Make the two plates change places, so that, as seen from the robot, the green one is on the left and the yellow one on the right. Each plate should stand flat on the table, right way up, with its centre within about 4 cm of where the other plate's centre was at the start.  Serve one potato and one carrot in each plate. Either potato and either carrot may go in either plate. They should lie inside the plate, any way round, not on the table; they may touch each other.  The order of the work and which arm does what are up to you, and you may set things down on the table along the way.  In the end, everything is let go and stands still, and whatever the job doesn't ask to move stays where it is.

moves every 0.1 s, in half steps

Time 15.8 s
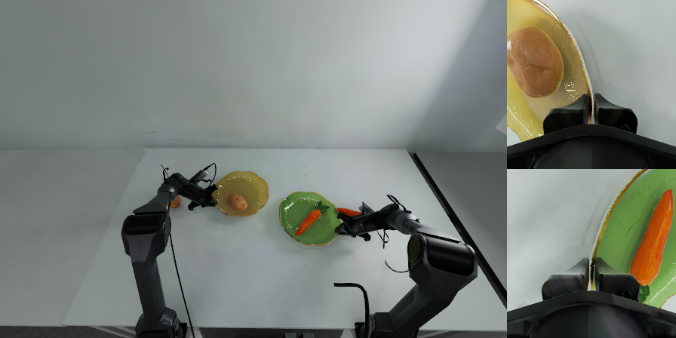C547 R578705358454586522424449540006 L457704390547585522423552464005

R503420495500512500495 L528462497502506501495
R504424498502512501495 L530460498503506502495
R517426492503516499495 L544458495504508500495
R533428485503520499495 L553456495506510499495
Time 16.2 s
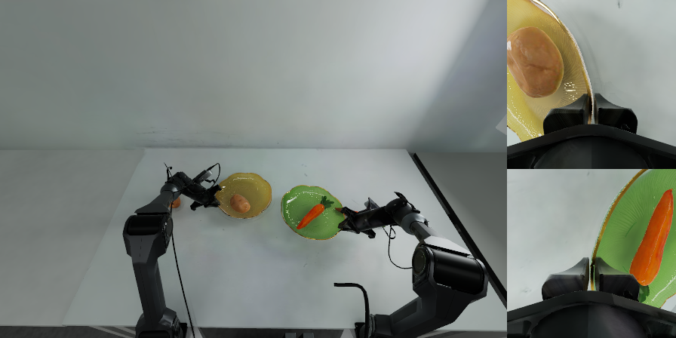C547 R579694357455586525427448545006 L461703389547586519421551466005

R536436488501518498495 L549460498506508499495
R541446488501518498495 L550464496506508499495
R539458487501516498495 L548466499507506500495
R537466486503514499495 L545468500507506500495
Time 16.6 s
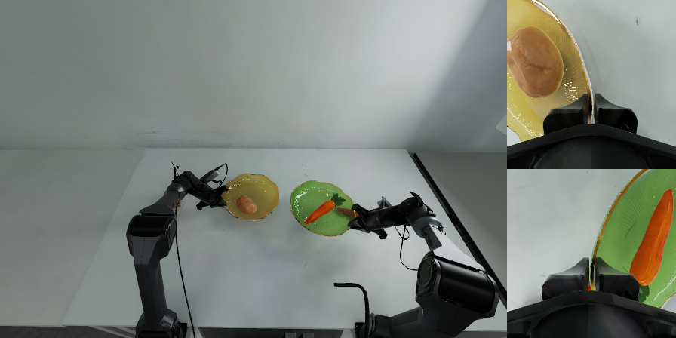C547 R585688355457586528431449552006 L467701387548586517420551469005

R529472492503510499495 L537470502507504500495
R525476494503508499495 L528472501506502499495
R522478495504508498495 L521474504506502499495
R522480495504508498495 L519474503506502499495
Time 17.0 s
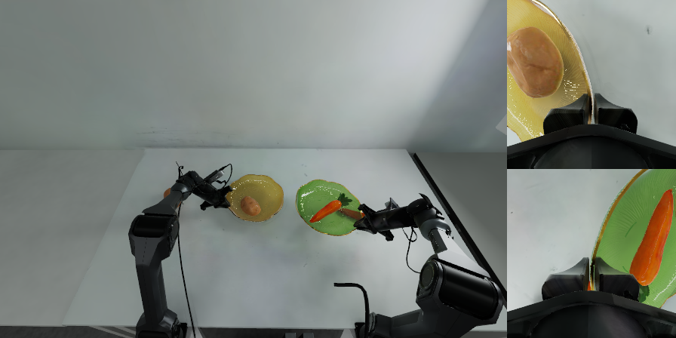C547 R589685353459586530434449555006 L472701386549586515419551471005

R521480497504506498495 L518474505506502499495
R519482496503506499495 L518474505507502500495
R519482496504506498495 L520474506507500500495
R518482497504506498495 L517474506507500500495
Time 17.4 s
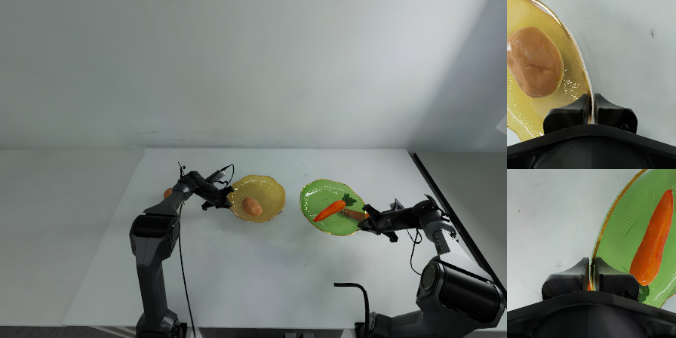C547 R592685352459586531436449557006 L473701385549586515419551472005

R513484499504504498495 L514476504
R507486500 L510476506
R503486502 L509478508
R503486502 L509478508
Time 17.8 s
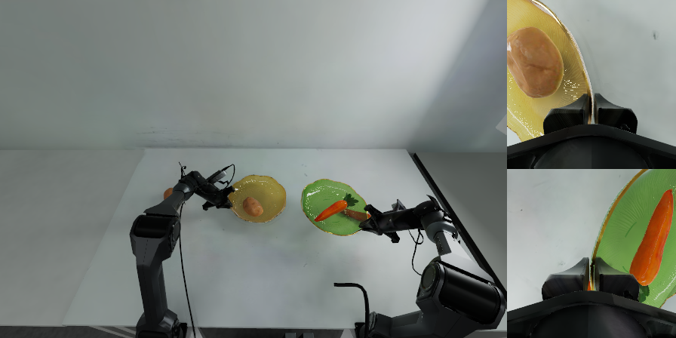C547 R593684351460586531436449558006 L474700385549586515419551473005

R503486502 L509478508
R503488502 L507480507
R503492502 L503486507
L501492506
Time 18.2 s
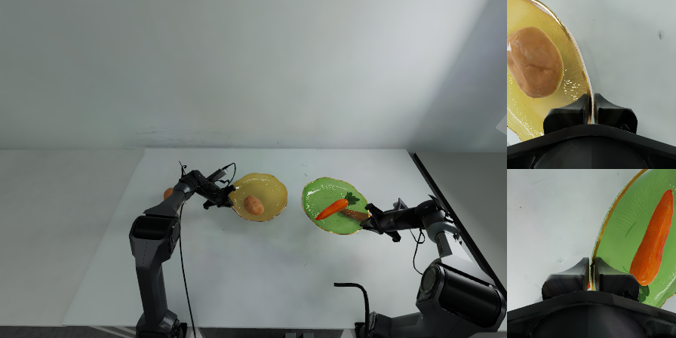C547 R593683352460586533436449557006 L475698385549586516419552473005

L500494504
L500496504
L501496503
hold
hold
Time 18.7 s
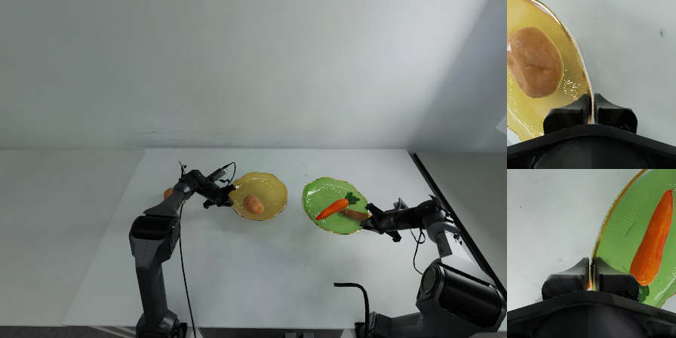C547 R593682352460586533436449557006 L475698386549586517419552473005

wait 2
L514500497500502500495
L526500493500506500495
L553500484498510499495
L571500478498514499495
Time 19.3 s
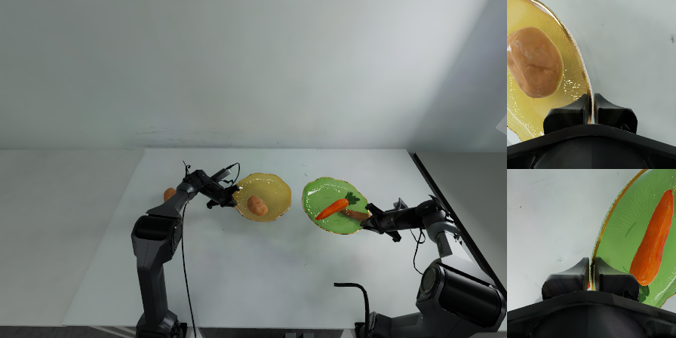C547 R593682352461586533436449557006 L480697384550585515418552477005

L565502480498512499495
L566504478500512500495
L569508477497512501495
L573508478497512501495
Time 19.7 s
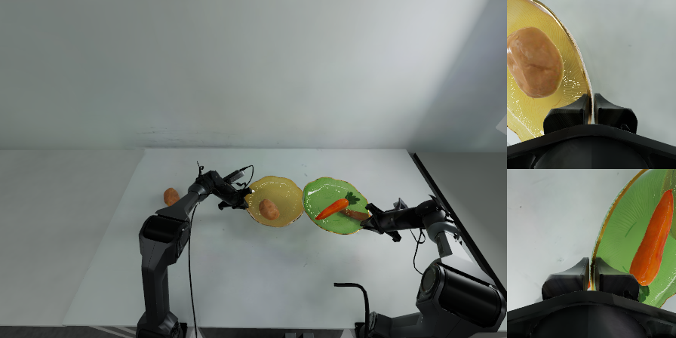C547 R593682352461586533436449557006 L492696381551585512416552483005

L579508477497514501495
L581512473497514501495
L576512473497514501495
L576514473497514501495
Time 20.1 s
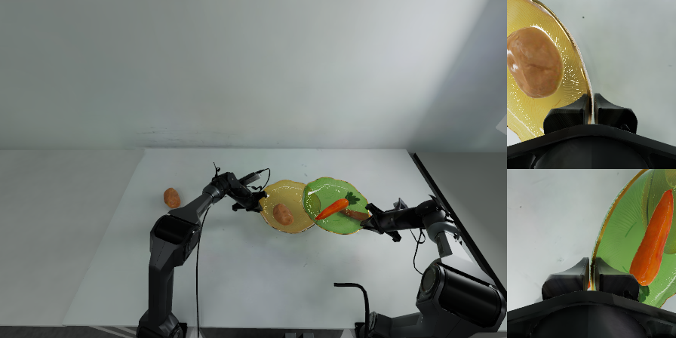C547 R593682352461586533436449557006 L506696377552585508415553491005

L577516475497514501495
L574516476497514501495
L573526475496514502495
L571534474496514502495
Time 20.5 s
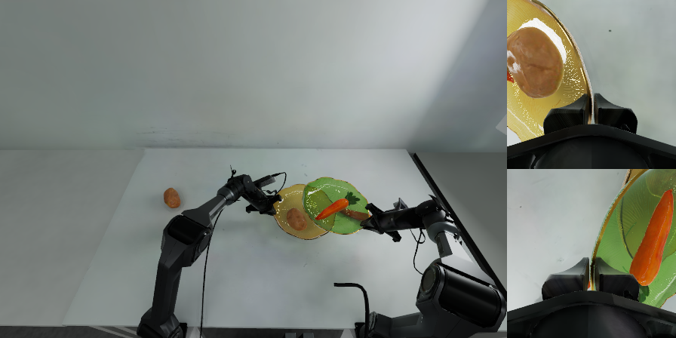C547 R593682352461586533436449557006 L519697373553585504415553498005

L548540481496512502495
L525544487496508502495
L505536496
L501526503
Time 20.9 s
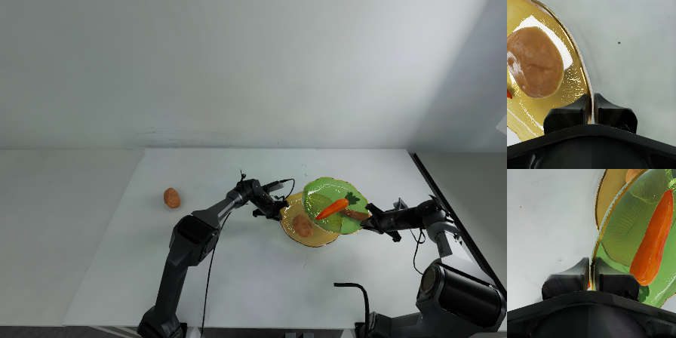C547 R593682352461586533436449557006 L524702371552586500414552501005

L497518505500500500519
L498516503498500499519
L485494502498500499513
L469476500
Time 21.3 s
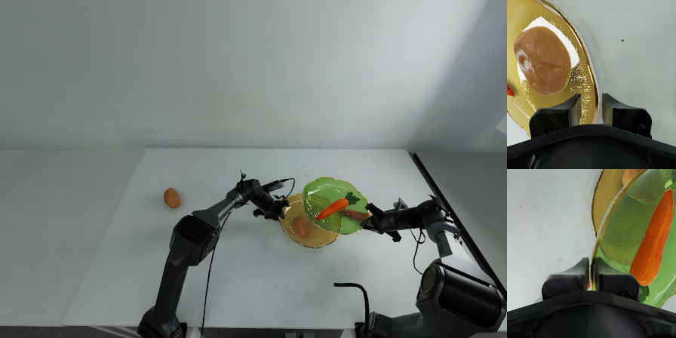C547 R593682352461586533436449557006 L525702371553585501415553501022

L448462500500496507500
L429458500500492512500
L423470498499490516500
R488502504 L411490498497486519540
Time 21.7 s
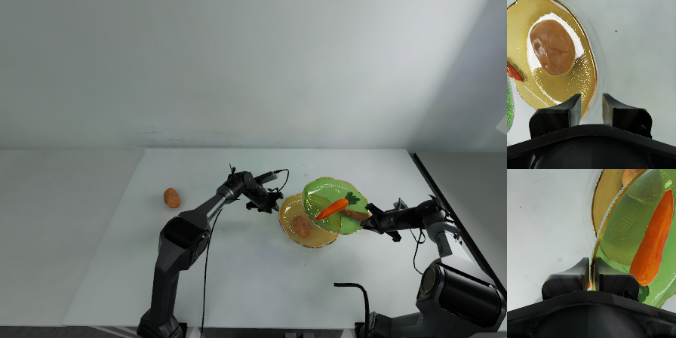C547 R593682352461586533436449557006 L517690373551586508414551500030

R477504509500498500495 L403504500496486521540
R474504512 L404512503494486520540
R455506519500496500495 L401518506497486519535
R441508529500496500495 L399522507497486519521
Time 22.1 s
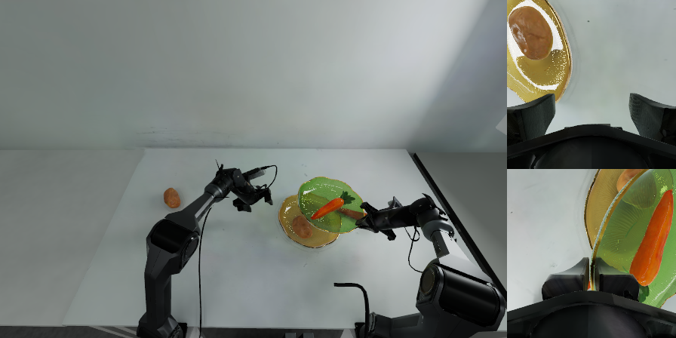C547 R588682353460586532435449556006 L504687375543589513411544494087

R435510532502496501495 L401526506497486519507
R430512536502494501495 L402526509499484521500
R425514540 L404526510500484519500
R421514542502496501495 L404526510500484519500
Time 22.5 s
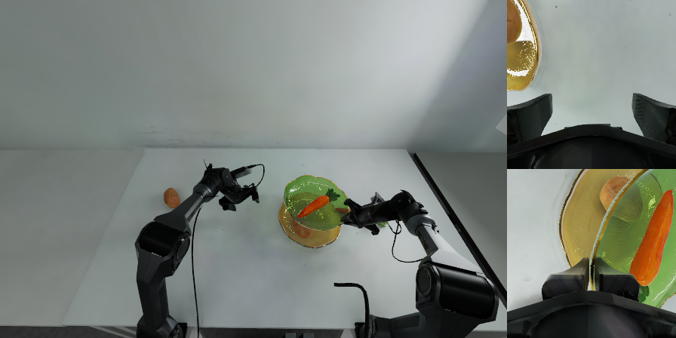C547 R576684358459586530433449553006 L490687377535592518408537488090

R420512544502496501495 L403526512500484519500
R420512544 L400526512500484519500
R421512542502496501495 L403526512500486519500
R421512542 L401526511500486519500
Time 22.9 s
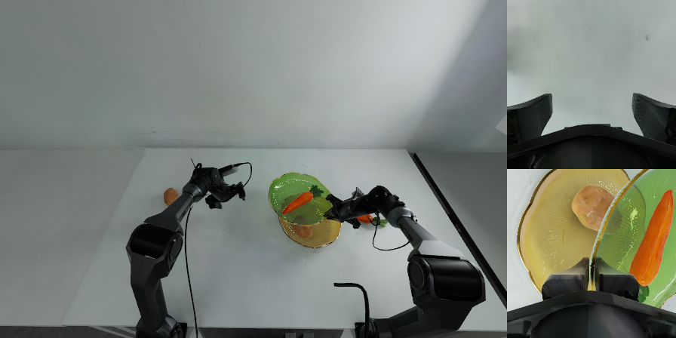C547 R563685364457586528431448551006 L476687381525594524406530481090

R421512542501496498495 L401524511500484519500
R421512542501496498495 L402524509501484517500
R421514542501494498495 L402524509501484517500
R421514542 L402524509501484517500
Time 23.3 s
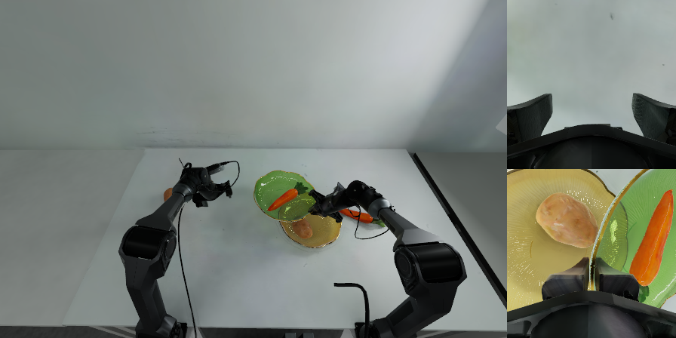C547 R550687370456586526429449549006 L462687384516594529406524474090

R424512542503496499495 L403524507498484518500
R421512542503496499495 L403524507498484518500
R420510544504494500495 L401524506498484518500
R421510542506494499495 L403524507501486517500
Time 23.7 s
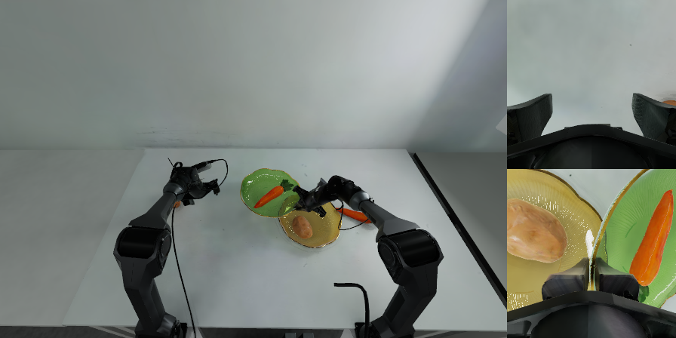C547 R539688375455586524428449547006 L450687386507595532407518468090

R419512541506494499495 L403524507501486517500
R418512543504496498495 L401524506500486519500
R419512541503496499495 L404522506498484518500
R422520538503494499495 L404524506499484516500
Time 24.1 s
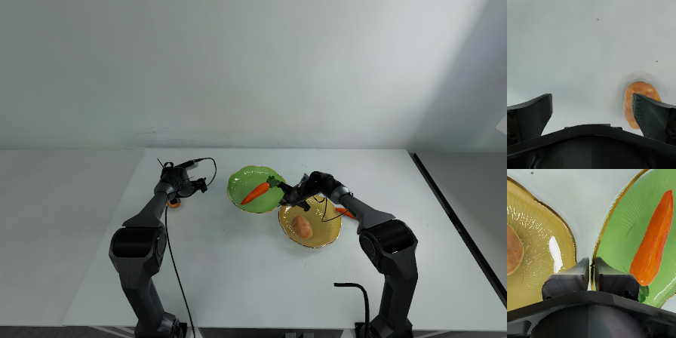C547 R526690381455586524426449544006 L436687389497593536409512461090

R423528536503494499495 L402526509499484516500
R425534533503494499495 L405526511499484516500
R438548527503494499495 L403524512499484516500
R448560522503492499495 L403522512499484516500
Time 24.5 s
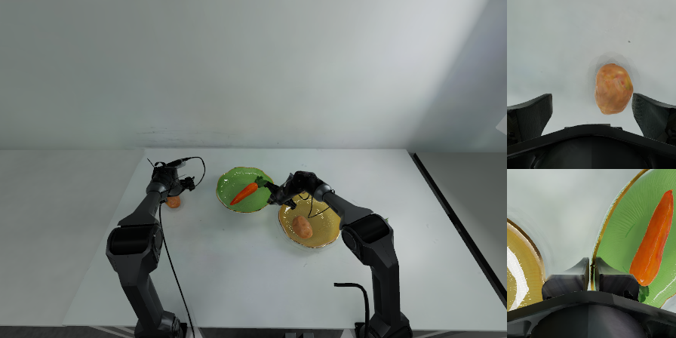C547 R513697386454586521424450541006 L420688391486592538412506453090

R463548517503494499495 L424522508499488513500
R478538517504496500495 L454522502496494510500
R484528514506498502495 L475524498495498504500
R487518513508500503495 L486524496493500503500
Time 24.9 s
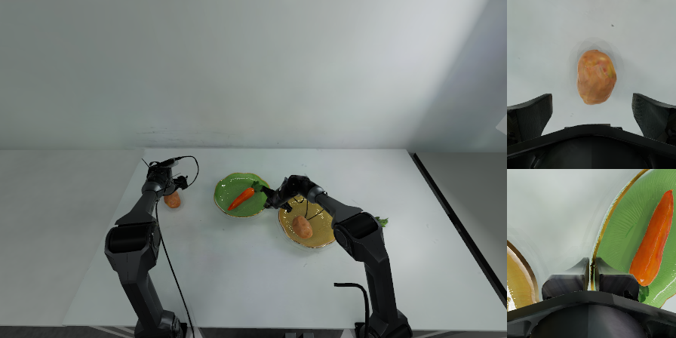C547 R511704387455587518423451541006 L414687392481590538414503449090

R488512511508500503495 L489524495493500503500
R491510506506500502519 L490524496
R491510504504498500519 L489524495494500501500
R499500497503498499513 L490520496
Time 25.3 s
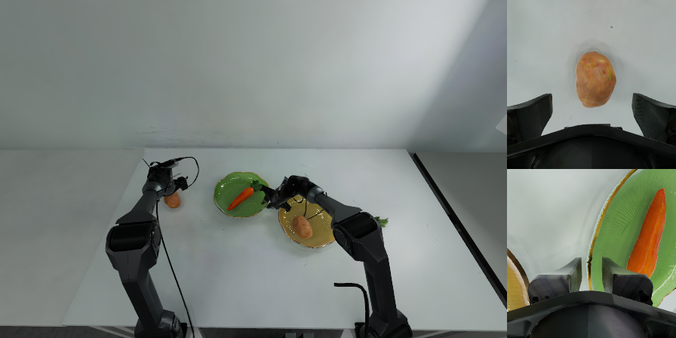C547 R510704389453586521424449540022 L414689392480591537414502449090

R506492490 L493512496
R517472485 L496508495
R525464480 L498506496
R530466479 L498506496
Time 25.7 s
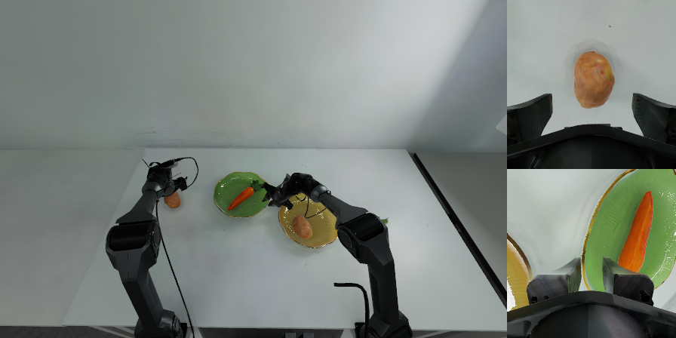C547 R511697388452585523424447539023 L413690392480591537414502449090

R525480483 L499506497
R520488484 L499504497
R516492486
R516494486
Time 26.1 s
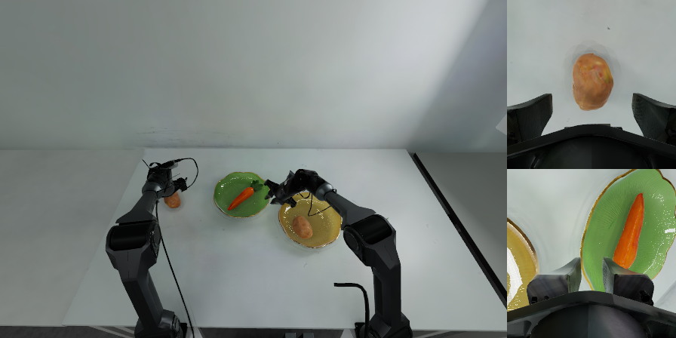C547 R513692386452585522424447538023 L412690392480591536414501449090

R515496488
R514498492
R514498492
R513498494
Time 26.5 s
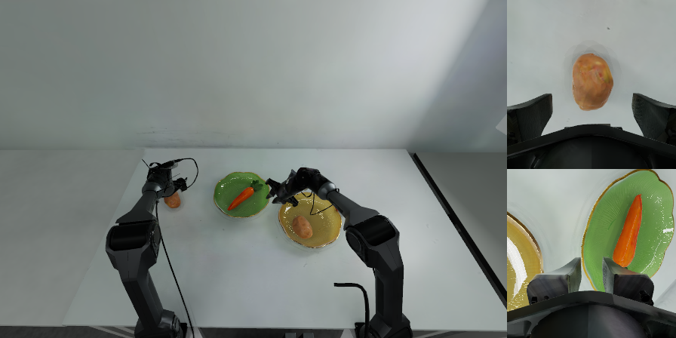C547 R515690385452585522424447539023 L412690392480591536414501449090

R511496493
R508500495
R507504497
R506508499
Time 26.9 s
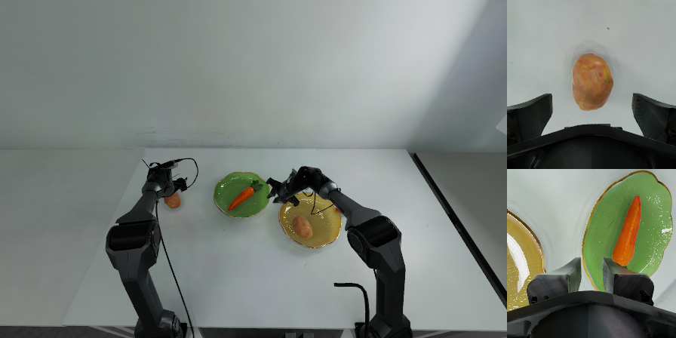C547 R515688385452585521424448539023 L412690392480591536414501449090

R506508499
R506508499
R506508499
R506508499
R503506499
R503506499
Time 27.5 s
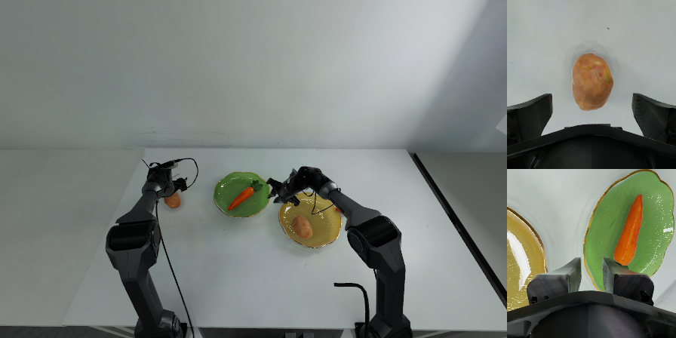C547 R516689385453586522423448538023 L412690392480591536414501449090

R501506498
R501504498
hold
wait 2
R518502497502492497500
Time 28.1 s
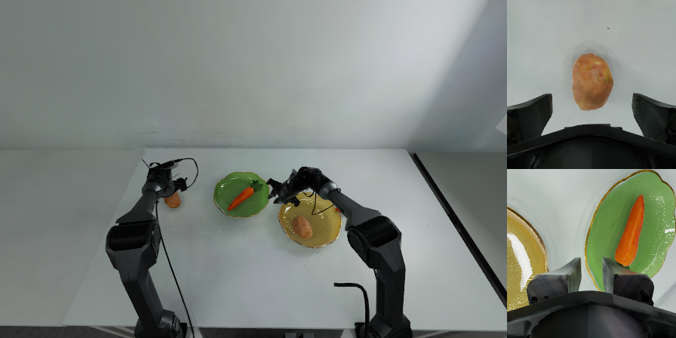C547 R516689385453586521423449539023 L412690392480591536414501449090

R536504495504486493500
R560502491510474488540
R572500487511466486540
R578500485512460484527
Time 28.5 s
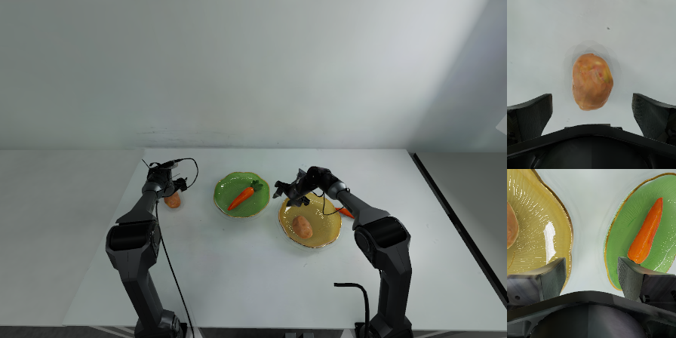C547 R527690384456588519416452526060 L412690392480591536414501449090

R579500484511460483508
R577502483511460483500
R577502483512458481500
R580502482512458481500
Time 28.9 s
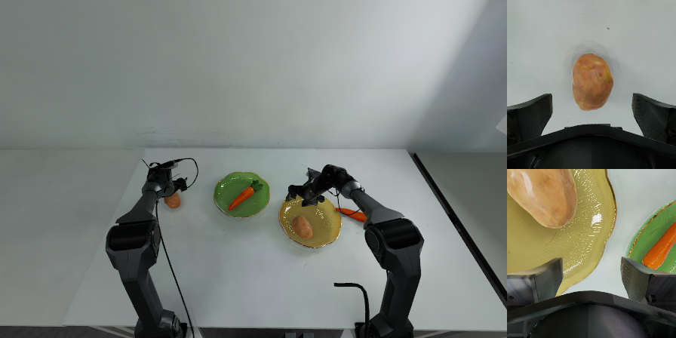C547 R540690382460590516409459504064 L412690392480591536414501449090

R582502483512458481500
R582502483511458483500
R582502483511458483500
R580502482511458483500
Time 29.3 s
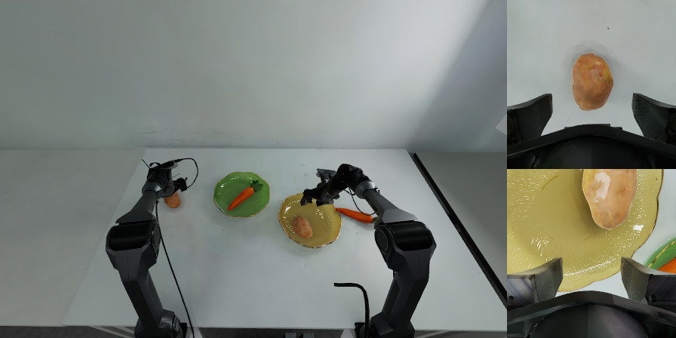C547 R554690379465593514407467482064 L412690392480591536414501449090

R580502482512458481500
R580502482512458481500
R580502482511458483500
R580502482511458483500
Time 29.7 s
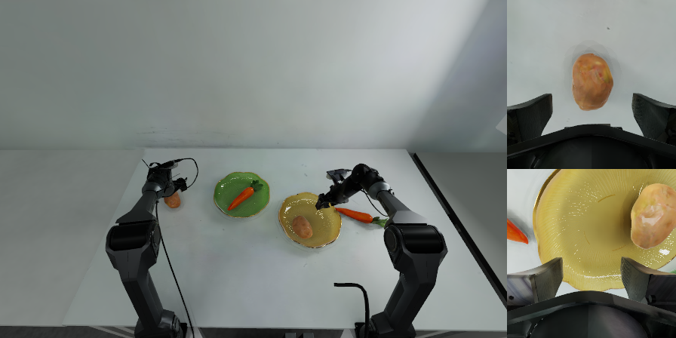C547 R568691378471595513411478460064 L412690392480591536414501449090

R579500484511458483500
R579500484511458483500
R580502482511458483500
R580502482509460482500
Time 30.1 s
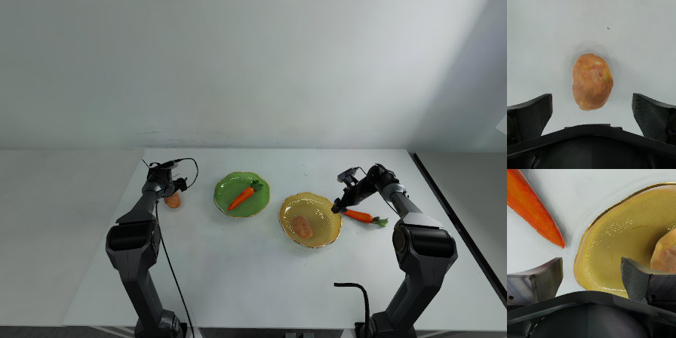C547 R582691376476596514421489440064 L412690392480591536414501449090

R580502482509460482500
R579500484509458482500
R579500484510460485500
R551500487506470490500
